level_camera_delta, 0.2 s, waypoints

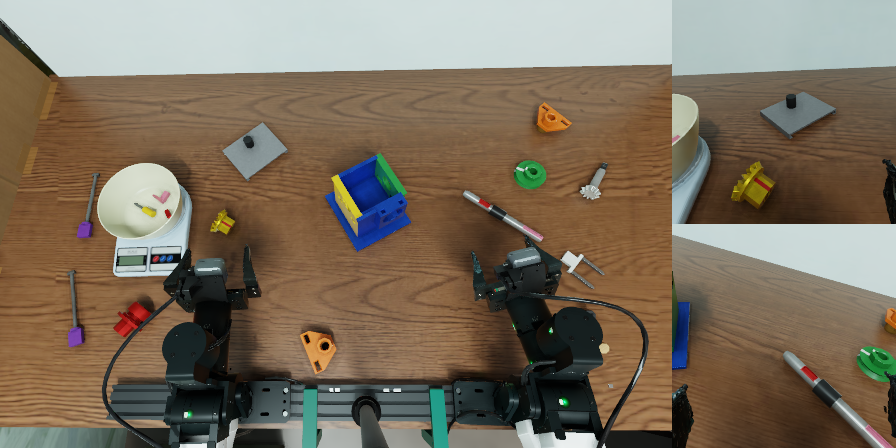R 256 646 179, -16 23 96, 95 -25 21, 88. L -230 630 173, -8 15 99, 99 9 6, 92. Camera 799, -4 94 34, 100 4 0

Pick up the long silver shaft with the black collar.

R470481519490471474487
